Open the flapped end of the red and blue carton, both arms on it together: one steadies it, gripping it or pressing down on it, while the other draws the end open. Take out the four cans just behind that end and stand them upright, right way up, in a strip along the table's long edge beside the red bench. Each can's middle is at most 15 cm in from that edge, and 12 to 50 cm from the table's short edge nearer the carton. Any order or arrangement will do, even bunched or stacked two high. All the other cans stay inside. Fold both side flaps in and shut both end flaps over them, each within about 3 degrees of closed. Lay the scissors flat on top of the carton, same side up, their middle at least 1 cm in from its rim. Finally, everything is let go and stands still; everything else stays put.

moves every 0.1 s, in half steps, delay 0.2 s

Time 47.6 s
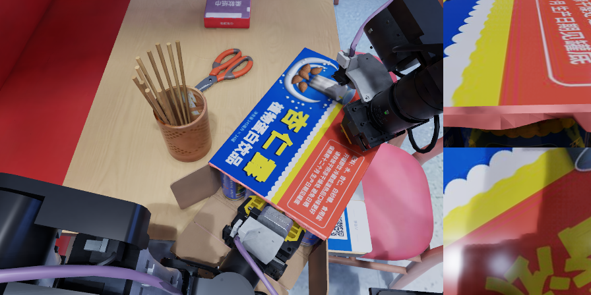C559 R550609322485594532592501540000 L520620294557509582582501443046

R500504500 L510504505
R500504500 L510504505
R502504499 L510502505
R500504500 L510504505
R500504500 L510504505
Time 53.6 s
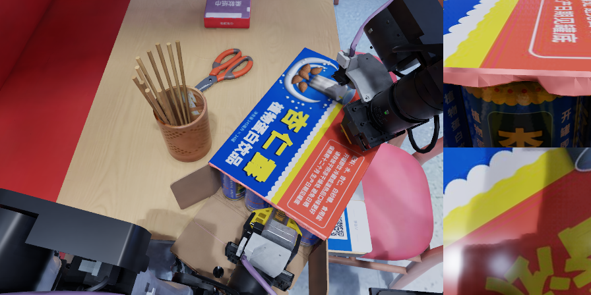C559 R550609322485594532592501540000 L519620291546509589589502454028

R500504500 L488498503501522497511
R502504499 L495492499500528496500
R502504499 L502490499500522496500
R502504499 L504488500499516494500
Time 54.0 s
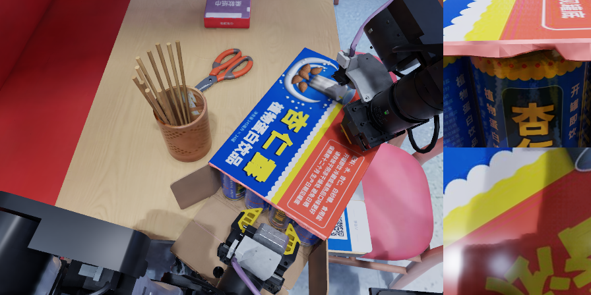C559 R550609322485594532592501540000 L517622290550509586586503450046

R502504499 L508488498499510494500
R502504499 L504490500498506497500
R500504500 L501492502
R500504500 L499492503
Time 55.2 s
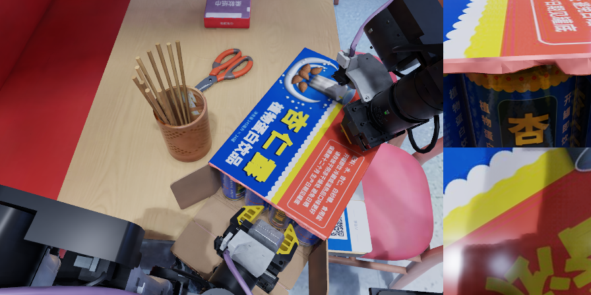C559 R550609322485594532592501540000 L517620290559509581581501441046

R502504499 L506498506502506499500
R500504500 L513498513501506497500
R502504499 L519496519
R502504499 L515498514
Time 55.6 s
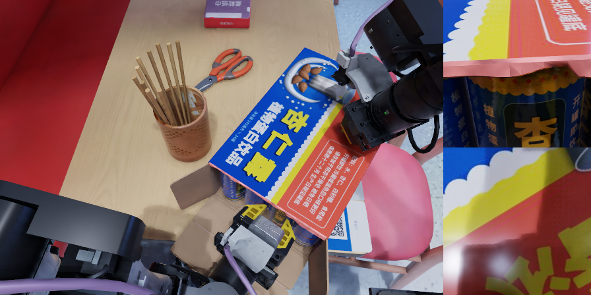C559 R550609322485594532592501540000 L517621292560509580580502440036

R502504499 L515500502502498499500
R500504500 L511500503502490499500
R502504499 L509502504502484499500
R502504499 L504508502501480502500
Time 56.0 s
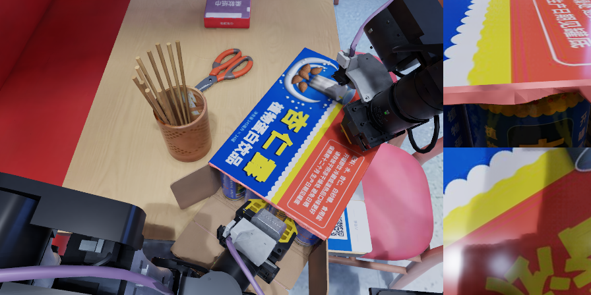C559 R550609322485594532592501540000 L519620293561509579579501439036

R502504499 L502508503501478502500
R502504499 L502508503501476502500
R502504499 L502510503500482500500
R502504499 L502510503500486500500
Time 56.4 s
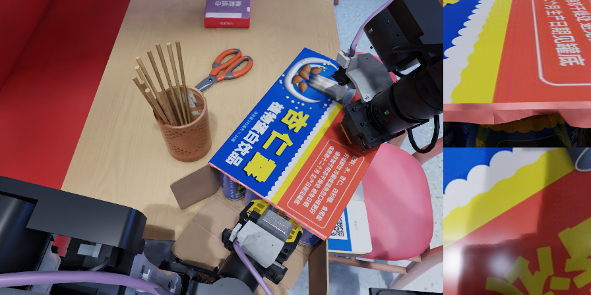C559 R550609322485594532592501540000 L520619293555508583583501444036

R502504499 L498510497500492500500
R502504499 L495510491500492500500
R502504499 L492510486500494500500
R502504499 L487510487501492502500
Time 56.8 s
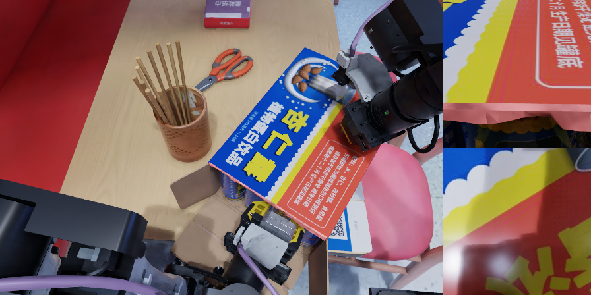C559 R550609322485594532592501540000 L520619293552508585585501448036

R502504499 L490508487501494502500
R502504499 L489508490501500502511
R499504498 L489508493501508502511
R502504499 L489506493501514502506
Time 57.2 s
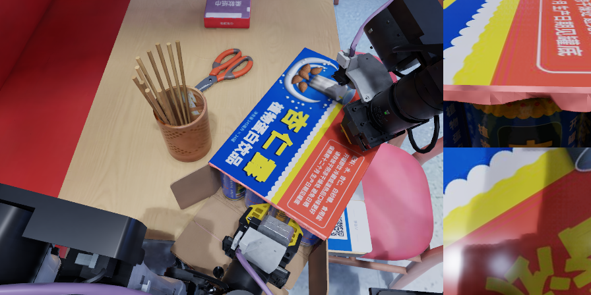C559 R550609322485594532592501540000 L519619292551508586586501449036

R502504499 L494500490501518497500
R502504499 L503494489500514496500
R502504499 L507490489499510494500
R502504499 L508490493500506496500
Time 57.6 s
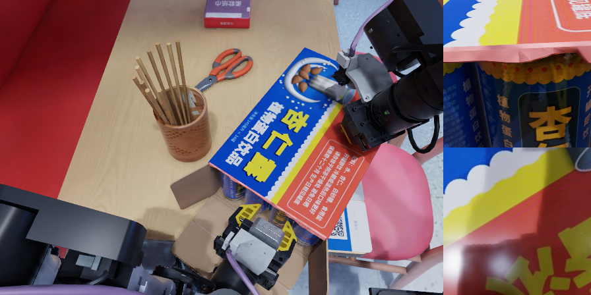C559 R550609322485594532592501540000 L516622291555510583583504444046

R502504499 L506492494500504496500
R502504499 L504494495
R502504499 L502494496
R502504499 L502496496
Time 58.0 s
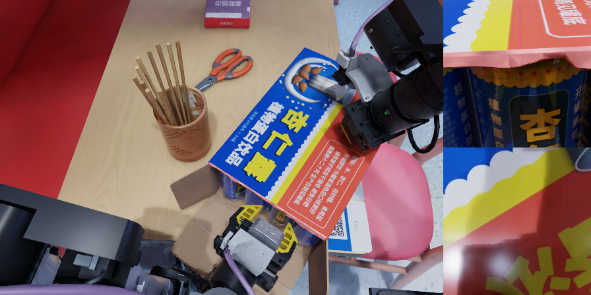C559 R550609322485594532592501540000 L517621291558510581581502442046

R502504499 L501498497
R502504499
R502504499
R502504499
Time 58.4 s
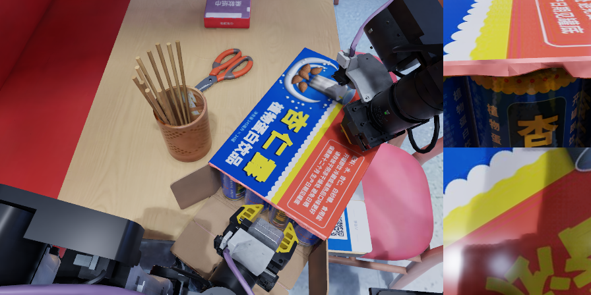C559 R550609322485594532592501540000 L517620291558509581581501442046

R502504499
R502504499
R502504499 L505502509
R502504499 L511502514
R500504500 L515502517
R502504499 L517502520
R502504499 L518502517
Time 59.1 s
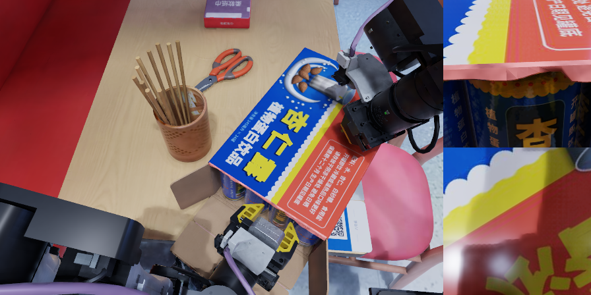C559 R550609322485594532592501540000 L517620291558509581581501441046

R502504499 L517504513
R502504499 L517506513
R502504499 L518508515
R502504499 L514508512
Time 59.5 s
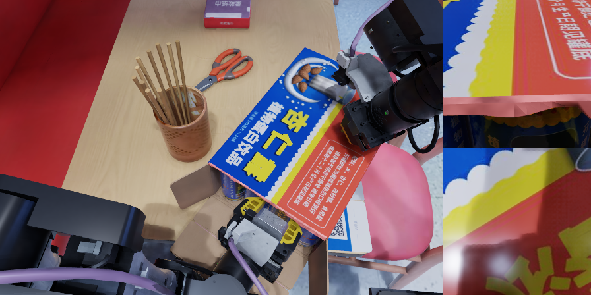C559 R550609322485594532592501540000 L519619293558509581581501442046

R502504499 L511508510
R502504499 L507508508
R502504499 L505508509
R502504499 L505508509
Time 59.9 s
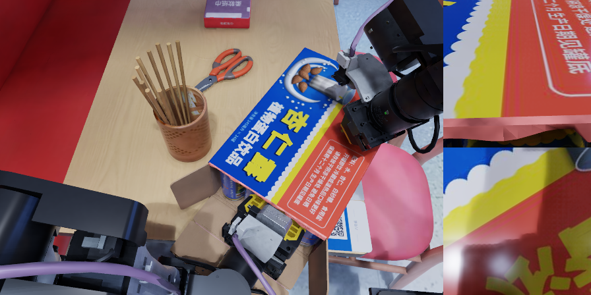C559 R550609322485594532592501540000 L520619294559508580581500441046

R502504499 L505508509
R502504499 L504508507
R502504499 L504508507
R502504499 L504508507
R502504499 L504508507
R502504499 L504508507
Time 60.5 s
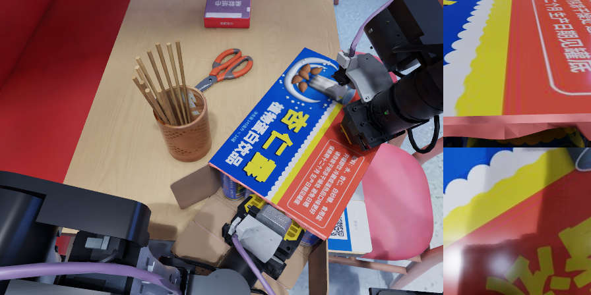C559 R550609322485594532592501540000 L520619295559508581581500441046

R500504500 L509508515
R500504500 L516506523
R502504499 L516506523500498504494
R502504499 L517506520500498504494
R502504499 L516506519500500504495
R500504500 L516506519500500504505
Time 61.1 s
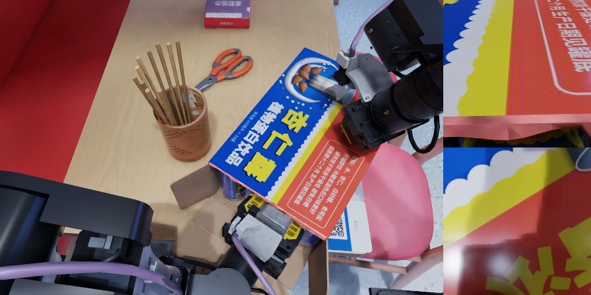C559 R550609322485594532592501540000 L520620295558508581581500441046

R502504499 L516506519
R500504500 L516506519499500503490
R500504500 L516506519
R502504499 L516506519
R500504500 L516506519
R500504500 L516506519
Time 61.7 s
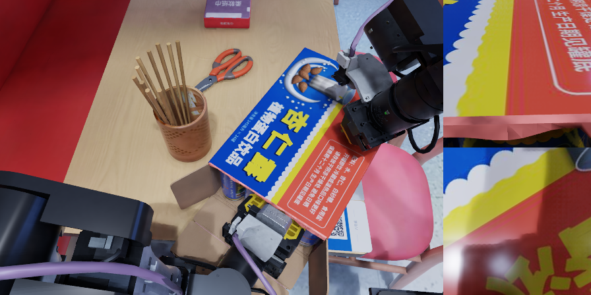C559 R550609322485594532592501540000 L520620295558508581581500441045

R502504499 L511504510
R502504499 L504504502
R502504499 L499504494
R500504500 L493502488
R500504500 L488502479
R500504500 L484500473
R502504499 L477500469
R500504500 L474498469
R500504500 L479498477500498500495
R502504499 L485494490
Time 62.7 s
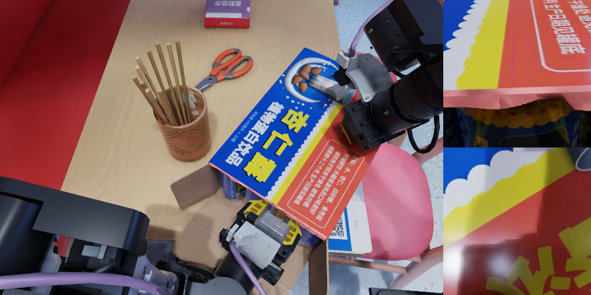C559 R550609322485594532592501540000 L519620293558508581581501441040

R502504499 L487494498499494498519
R500504500 L487494498499496498519
R500504500 L489494497499496498511
R502504499 L489494497
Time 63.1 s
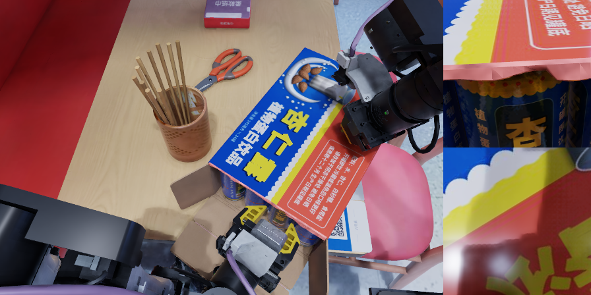C559 R550609322485594532592501540000 L518620290559509580581502441048

R500504500 L492494498
R500504500 L495498499
R502504499 L501504506
R502504499 L509508511
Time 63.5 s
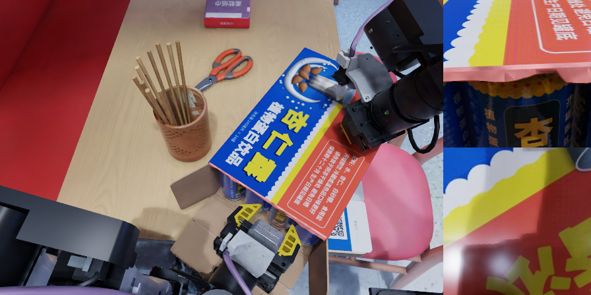C559 R550609322485594532592501540000 L517619290558508581581501442054

R500504500 L511510514
R500504500 L512510512
R500504500 L516512511
R502504499 L519514512
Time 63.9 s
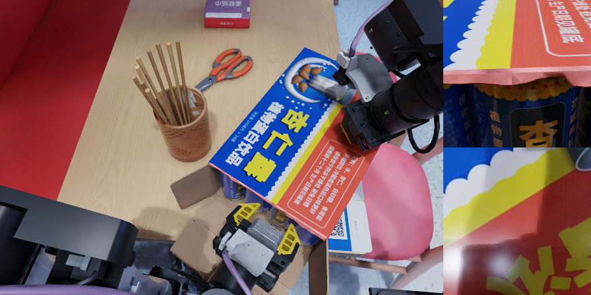C559 R550609322485594532592501540000 L517619291557508582582501443054

R502504499 L523514514
R500504500 L523514514
R500504500 L520510509
R500504500 L516508504
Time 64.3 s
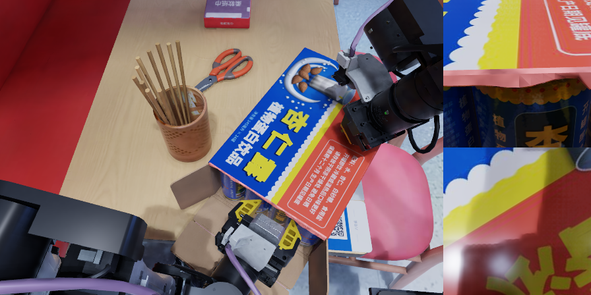C559 R550609322485594532592501540000 L517620292556509582582501443054

R500504500 L514506501501506502481
R502504499 L513508502501504502481
R502504499 L513508502501504502489
R502504499 L510506501
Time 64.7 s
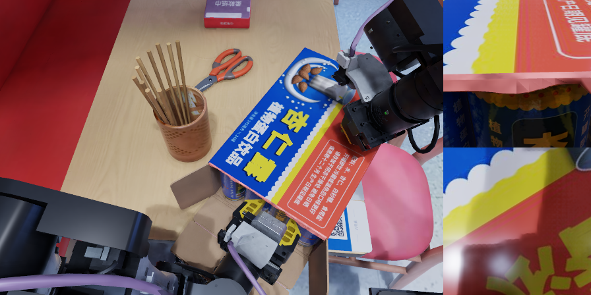C559 R550609322485594532592501540000 L518621293557509582582500443046

R500504500 L505504501
R500504500
R500504500
R500504500
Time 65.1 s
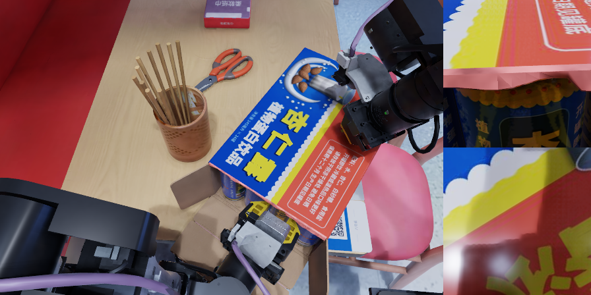C559 R550609322485594532592501540000 L519622293558509581581502442035

R502504499
R500504500
R500504500
R502504499
R500504500
R500504500
R500504500 L494508494497504502511
R500504500 L486516485493508504511
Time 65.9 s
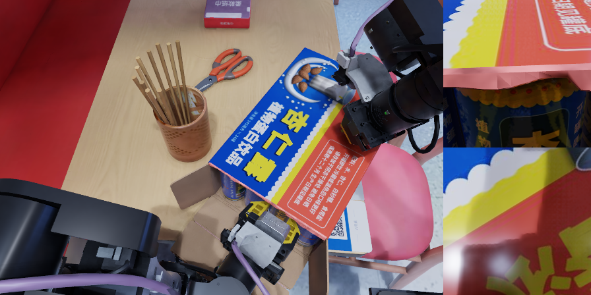C559 R550609322485594532592501540000 L519622293558509581581501442035

R500504500 L486520488493510504507
R500504500 L487520489496512505500
R502504499 L494512494497512499500
R502504499 L495512496497512499500
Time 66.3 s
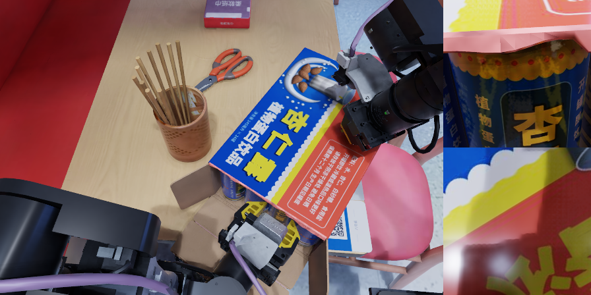C559 R550609322485594532592501540000 L519624293560511579580502440046

R500504500 L499510503499508498500
R500504500 L502506508
R500504500 L508502509
R500504500 L510498508
